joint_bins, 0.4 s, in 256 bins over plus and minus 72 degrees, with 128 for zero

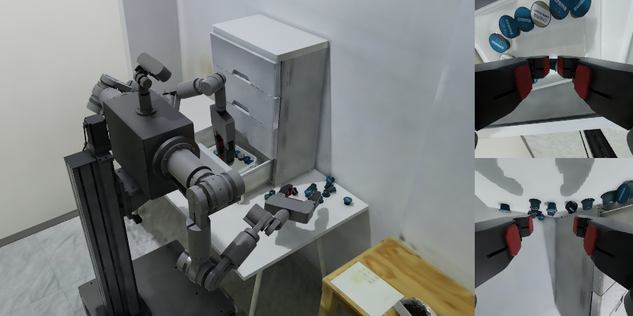R joints 91 -93 75 103 22 -38 -27, 590 -196 81, 81 48 -34, -51 86 0, 106. L joints -143 -92 147 -88 -42 114 -56, 466 215 64, 7 1 -100, -23 -97 -2, 28. Camera -550 -1267 1316, 49 67 -56, 81 -59 0

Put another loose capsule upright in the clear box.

128 128 128 128 128 128 128 255 133 127 126 129 135 128 131 134
